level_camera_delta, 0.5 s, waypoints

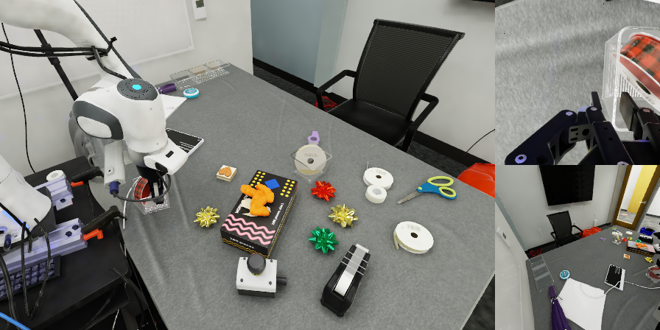R -283 544 472, -18 98 5, -31 -10 95, 27. Camera 614, -4 68 74, 100 5 0

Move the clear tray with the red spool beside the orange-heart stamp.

R499505503500499500501
